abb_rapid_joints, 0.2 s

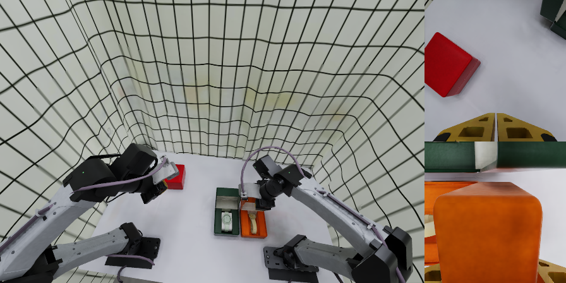R joints 34 69 56 -66 -4 -56, 179 -173 129, 11 18 -98, 99 1 11, 40. L joints -40 53 72 -78 1 14, 150 181 257, 39 -34 -86, -79 -61 -12, 0. Camera -110 7 793, 66 3 -75, 6 -100 2
T_ROB_R: MoveAbsJ [34.3,69.2,56.3,-66.3,-4.3,-56.5], vmax, fine, tool0;
T_ROB_R: g_MoveTo 40.0;
T_ROB_L: MoveAbsJ [-40.3,53.2,72.4,-78.1,0.9,14.0], vmax, fine, tool0;
T_ROB_L: g_MoveTo 0.0;

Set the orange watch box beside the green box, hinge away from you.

T_ROB_R: MoveAbsJ [34.3,69.2,56.3,-66.3,-4.3,-56.3], vmax, fine, tool0;
T_ROB_R: g_MoveTo 66.5;
